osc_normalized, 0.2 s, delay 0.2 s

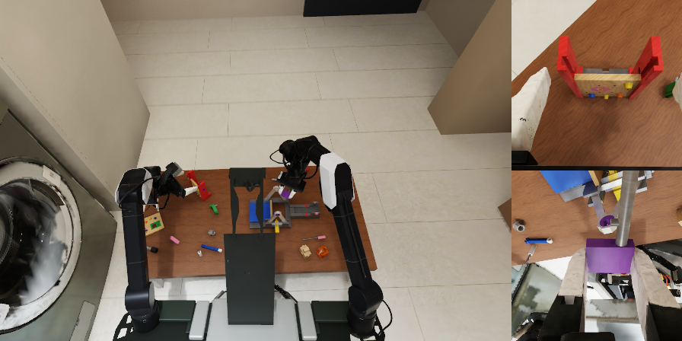R 378 -125 496, -14 23 -96, -40 -90 -16, 33. L 483 282 432, 58 -65 -50, -75 -67 0, 100. Camera -175 -26 1455, 57 1 -82, 0 -100 -2

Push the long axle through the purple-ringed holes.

[0.026, -0.177, 0.117, 0.032, 0.090, -0.372, 1.00, 0.002, 0.005, -0.012, 0.001, 0.007, 0.004, -1.00]
